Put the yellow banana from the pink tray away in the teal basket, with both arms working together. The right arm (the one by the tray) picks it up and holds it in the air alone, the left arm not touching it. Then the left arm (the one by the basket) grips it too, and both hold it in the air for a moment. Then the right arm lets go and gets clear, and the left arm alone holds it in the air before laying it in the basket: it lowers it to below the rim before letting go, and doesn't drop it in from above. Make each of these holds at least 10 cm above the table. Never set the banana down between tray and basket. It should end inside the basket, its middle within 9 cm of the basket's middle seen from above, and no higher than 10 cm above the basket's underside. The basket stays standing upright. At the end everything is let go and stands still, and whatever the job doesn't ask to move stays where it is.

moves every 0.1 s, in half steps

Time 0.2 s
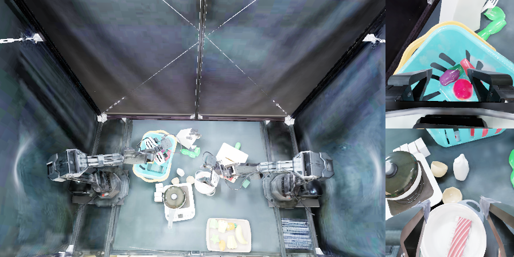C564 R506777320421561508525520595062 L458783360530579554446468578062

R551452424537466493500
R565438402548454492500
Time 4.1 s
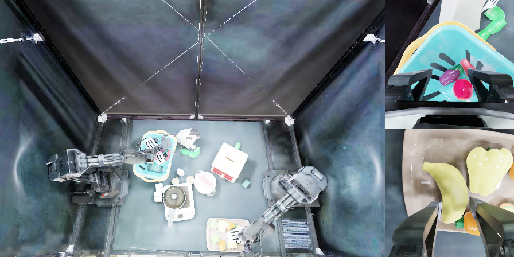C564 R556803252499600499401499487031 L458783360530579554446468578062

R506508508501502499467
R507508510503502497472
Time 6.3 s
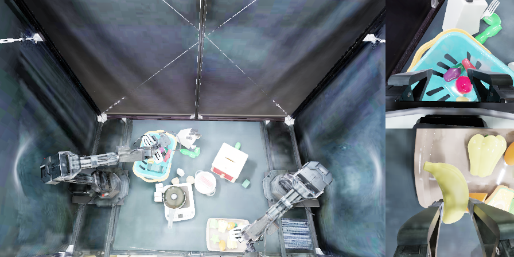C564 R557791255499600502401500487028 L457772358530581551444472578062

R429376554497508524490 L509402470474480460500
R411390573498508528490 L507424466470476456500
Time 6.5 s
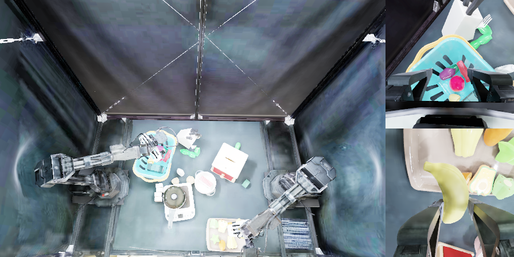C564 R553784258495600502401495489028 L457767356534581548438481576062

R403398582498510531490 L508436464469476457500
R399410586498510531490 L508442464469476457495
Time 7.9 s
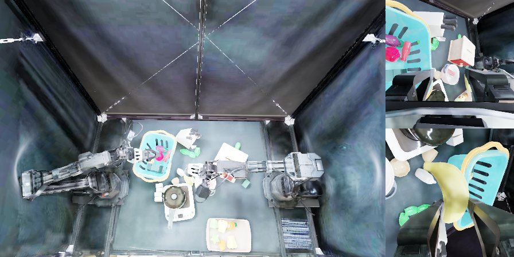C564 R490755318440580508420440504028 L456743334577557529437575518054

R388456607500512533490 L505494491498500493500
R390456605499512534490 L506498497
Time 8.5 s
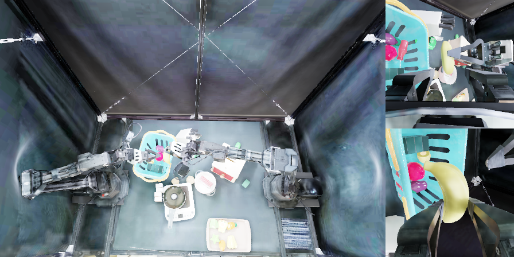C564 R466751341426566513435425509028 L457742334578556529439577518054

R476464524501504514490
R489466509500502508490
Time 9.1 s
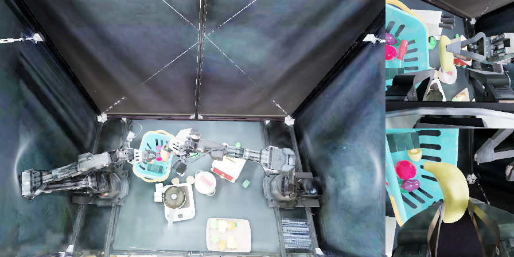C564 R464749342424563514437423510028 L457742334578556528438577518054

R497480503
R500486503
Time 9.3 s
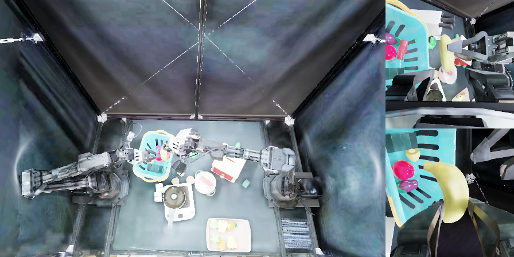C564 R463748343423563514438422510028 L457742334578556528438577518054

R501490501
R501492501
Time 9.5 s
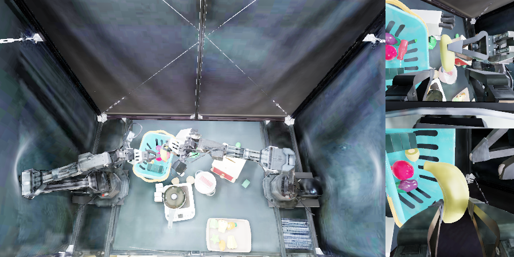C564 R463748343423563514438422510028 L457742334578556528438577518054

R500492500
R501494501
R501494501
R501494499
R501494499
R501494499
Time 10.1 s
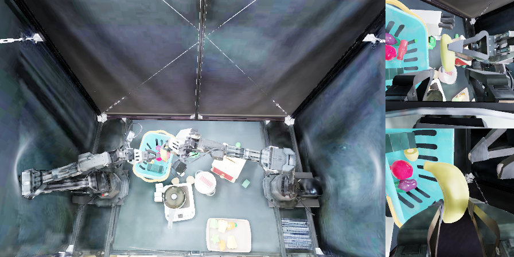C564 R463748343423562514438422510028 L457742334578556528439577518054

hold
hold
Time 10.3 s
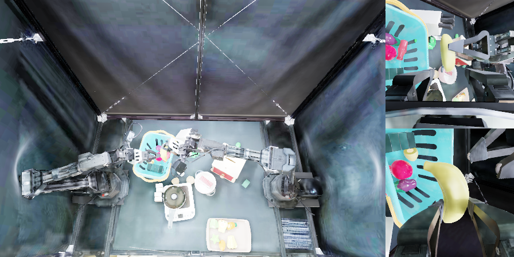C564 R463747343423562514439422510028 L457742334578556528439577518054

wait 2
L512512505
L523524513
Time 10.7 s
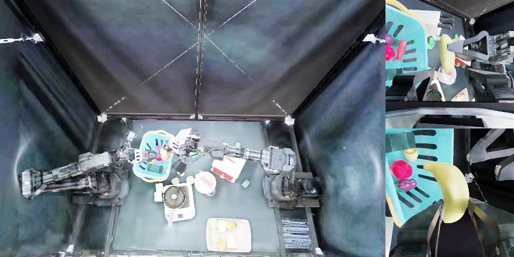C564 R463747343423562514439422510028 L458742334579555528439577519054

L532534516
L530540517
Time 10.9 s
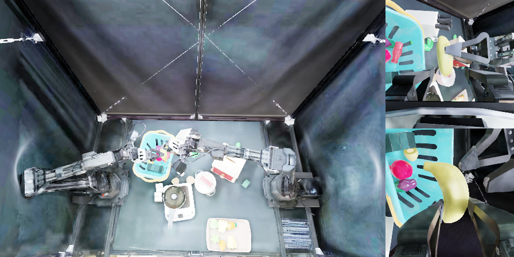C564 R463747343423562514438422510028 L462744335579554528440578519054

L527542514
L526542513
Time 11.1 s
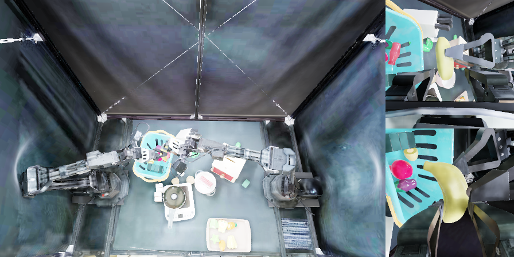C564 R463747343423562514438422510028 L465746337579554528440578519054

L513532509
L502522504
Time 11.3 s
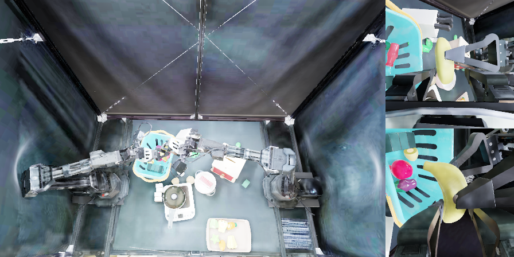C564 R463747343423562514438422510028 L466747337579554528440578519054

L494516500499500504460
L493516499499500504460
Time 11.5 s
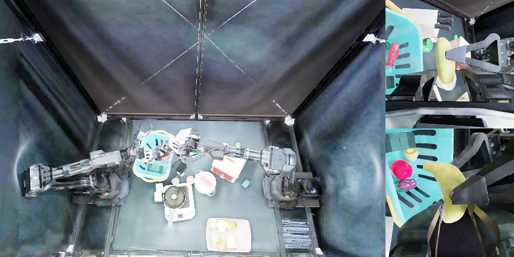C564 R463747343423562514438422510028 L466748337579555528440577519040

L493516502497500503460
R499508499 L496510499499500501474
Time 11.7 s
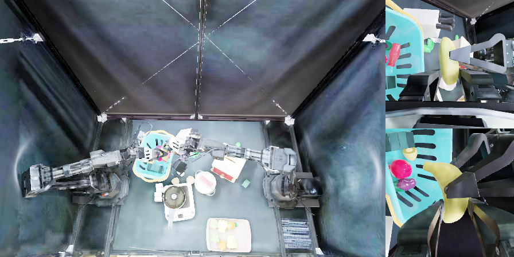C564 R464746343423562514439422510028 L466748338578555528439577519026

R499508501 L496510499499500501475
R499508499 L496508496499500501475
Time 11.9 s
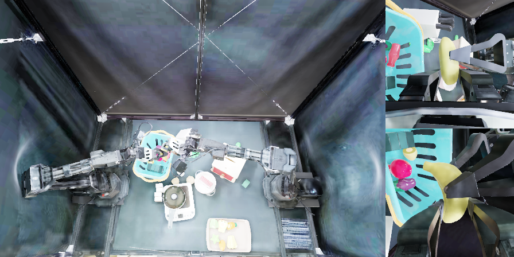C564 R464746343423562514439422510028 L466748338579555528439577519025

R499508499 L494508497
R499508501 L496508499
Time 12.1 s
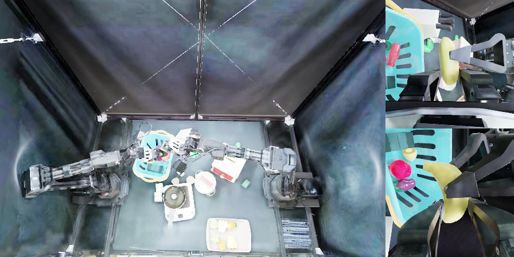C564 R463747343423562514439421510028 L466748338579555528439577519025

R500506500 L496506499
R500504500 L497506500
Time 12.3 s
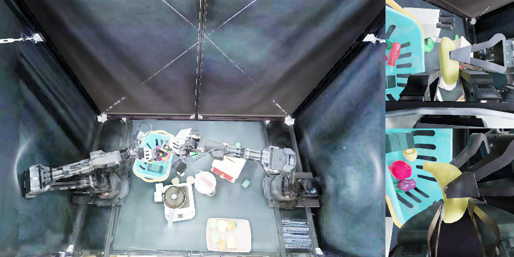C564 R463747342423562514439422510028 L466749337579555528439577518025

R501504501
hold
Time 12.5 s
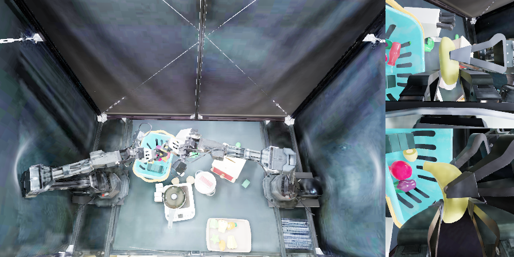C564 R463747342423562514439422510028 L466749337579555528439577518025

hold
hold
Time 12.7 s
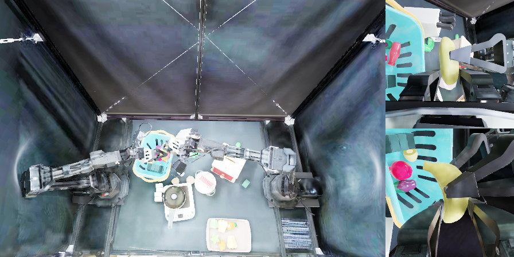C564 R463747342423562514439422510028 L466749337579555528439577518025

R500502500500500500522
R501502501500500500522
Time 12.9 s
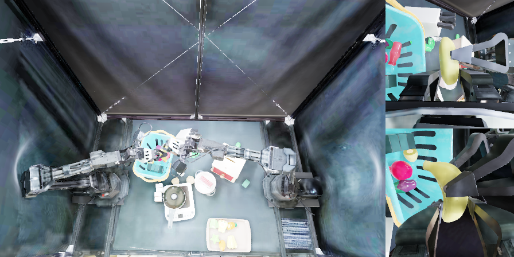C564 R463747342423562514439422510030 L466749337578556528439577518025

R501500501500500500518
L504490501
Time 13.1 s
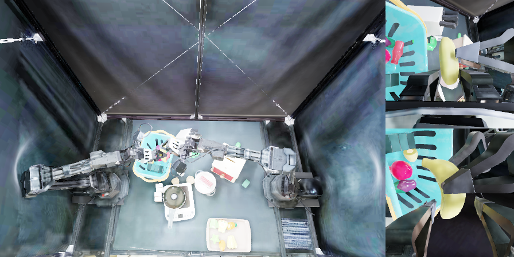C564 R463747342423562514439422510048 L465751337577557527438576518025

L504490501
L504492501
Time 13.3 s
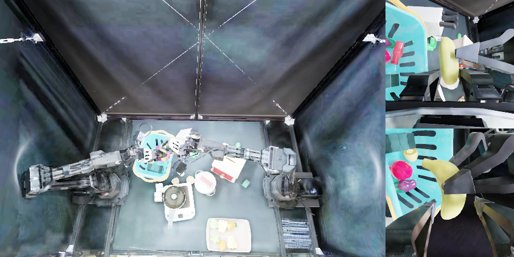C564 R463747342423562514439422510048 L465750337578557528438576518025

L504490501
R513490498 L504492501
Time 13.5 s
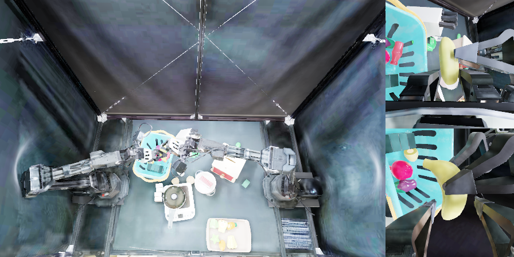C564 R464748342423562514438422510048 L465750337578556528438576518025

R525478496 L503492500
R549456488 L503494500
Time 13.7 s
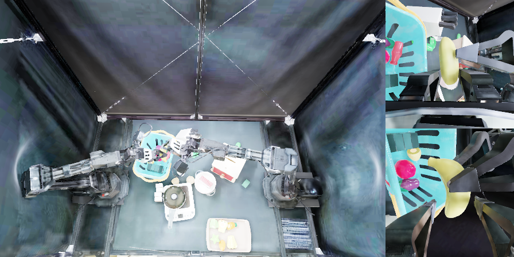C564 R465748342424563514438422510048 L465750337578556528438576518025

R566440485 L503494500
R576438486500500503511 L503494500
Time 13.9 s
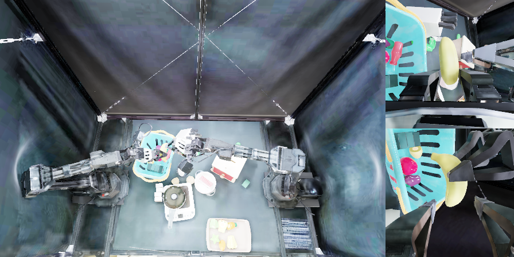C564 R472742341423563514438422510050 L465750337578556528438577518025

R577444487501500501511 L501496501
R565458489500500500510 L492510503496496510490
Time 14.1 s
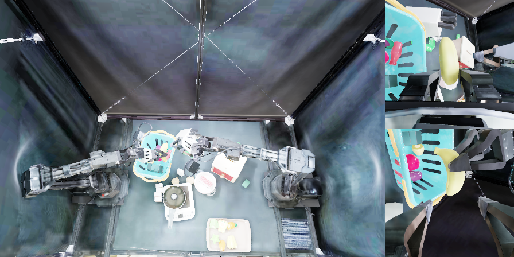C564 R478737340423562514439422510058 L465750337578557528438576517025

R551468489 L482522505490492520490
R529484495 L471538508483486536490
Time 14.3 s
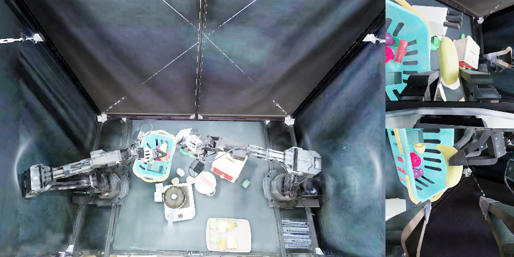C564 R482734339423562514439422510061 L464752338573563528432573513025

R514494497 L462546511478482545490
R504498498 L455550513475480551490
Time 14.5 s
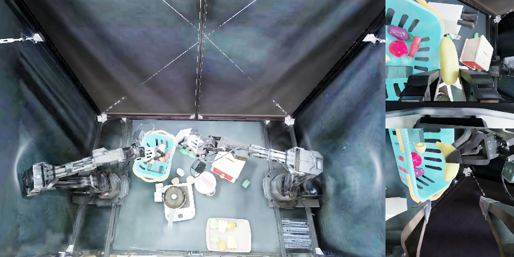C564 R483734339423562514439422510061 L462755338565571527425566506025

L452552513474480552490
L451554515472478554490
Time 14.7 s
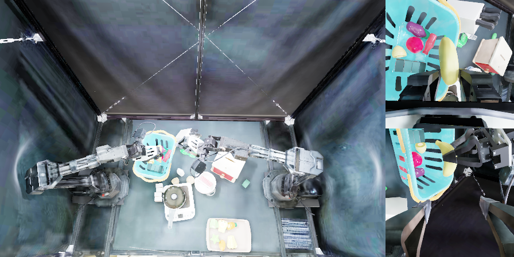C564 R483734339423562514439422510061 L457760340548585523414550495025

L452554513471478552490
L451560512471478552490
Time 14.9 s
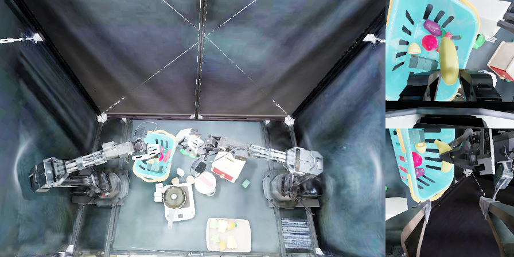C564 R484734339423562514439422510061 L453765341532593518407535486025

L452566510471478552490
L462580506475480545490
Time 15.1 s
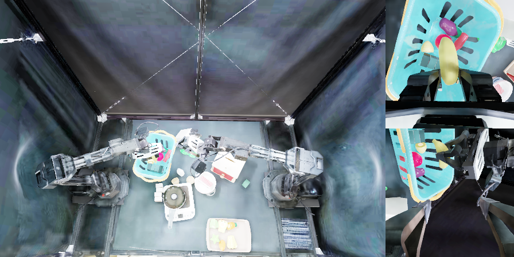C564 R484734339423562514439422510061 L450772342517598511404519478025

L469592504478482542490
L480594501484486529490
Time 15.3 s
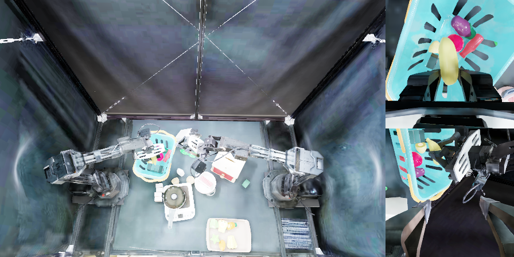C564 R484734339423562514439422510061 L448780342505600505404506472025

L484590499490490520490
L489574498493494510490
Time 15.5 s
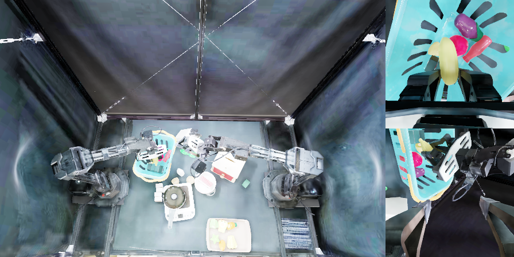C564 R484734339423562514439422510061 L449787343501600503404501470025

L483560495496496507490
L483536495497496506490
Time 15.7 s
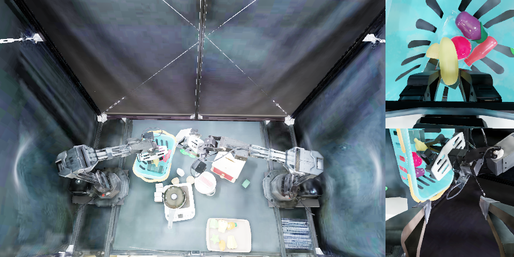C564 R484734339423562514439422510061 L449791343500600503405500470025

L483518492
L483508492
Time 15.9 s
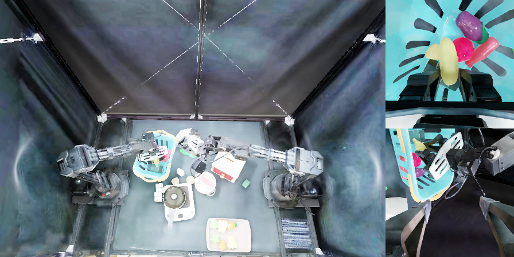C564 R484734339423562514439422510061 L449792343499600502405500470025

L481504494
L483504492
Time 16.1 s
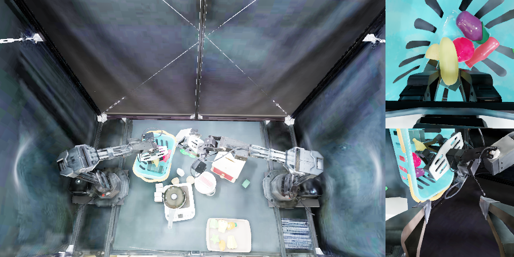C564 R484734339423562514439422510061 L449793343499600502405500470025

L483504492
L487502496
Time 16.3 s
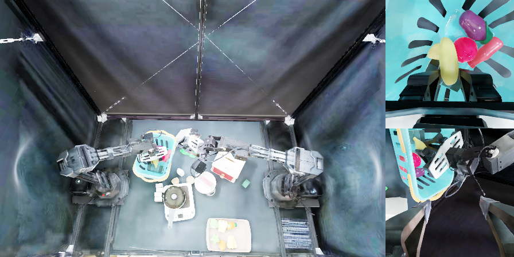C564 R484734339423562514439422510061 L447793342498600502405498469025

L491500498
L496498499
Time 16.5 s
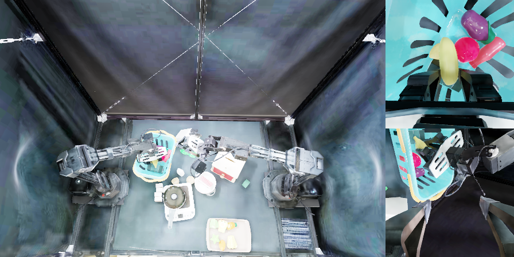C564 R484734339423562514439422510061 L447793342497600502405498469025

hold
hold
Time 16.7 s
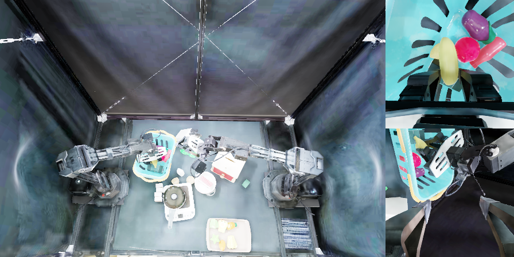C564 R484734339423562514439422510061 L447793342497600502405498469025

hold
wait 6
L500500500500500500522
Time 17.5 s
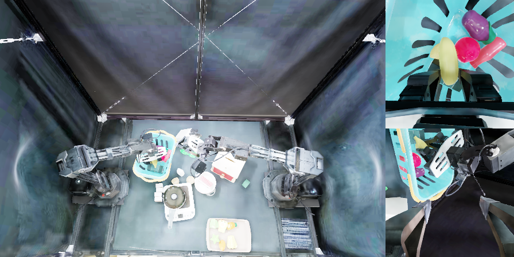C564 R484734339423562514439422510061 L446793342497600502405498469026

L500500500500500500522
L500500500501500499518
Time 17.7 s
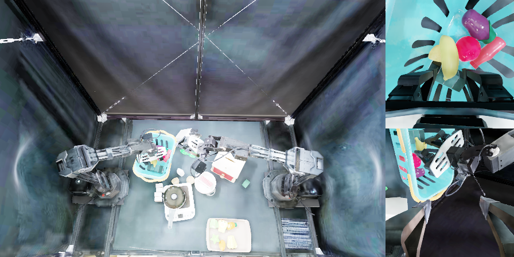C564 R484734339423562514439422510061 L446793342497600502405498469044

hold
hold
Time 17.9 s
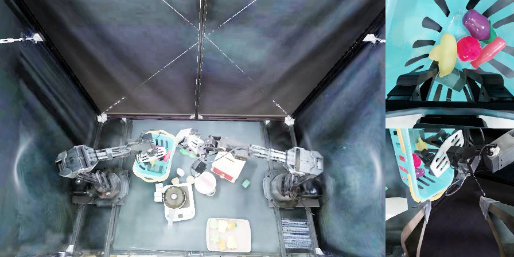C564 R484734339423562514439422510061 L446793342498600502405498469046

hold
hold
L503478500
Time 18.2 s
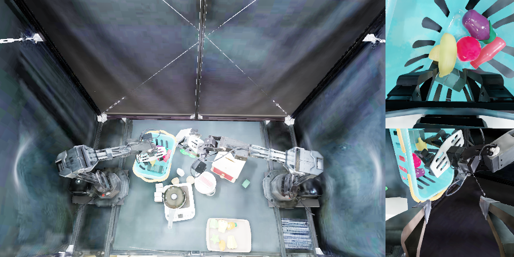C564 R484734339423562514439422510061 L446793342498600502405499469046

L500454500
L503420500
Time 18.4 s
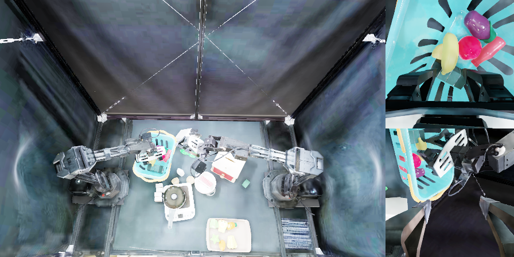C564 R484734339423562514439422510061 L445789342497600502405498468046

L509394502
L501378499
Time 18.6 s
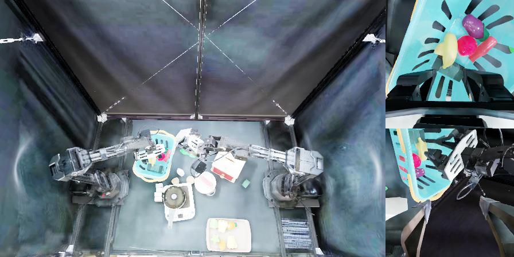C564 R484734339423562514439422510061 L445780342497600502405498468046

L493370493
L474384484500502497512
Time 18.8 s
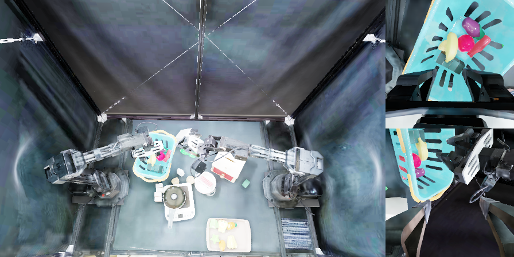C564 R484734339423562514439422510061 L444770341497600502405498468048

L459398476500502497512
L462424476500502497511
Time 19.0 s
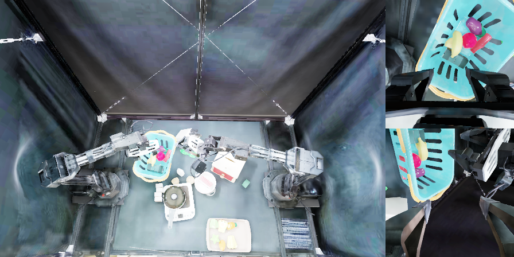C564 R484734339423562514439422510061 L440762338497600502405498468057

L468442482501502499505
L485466489
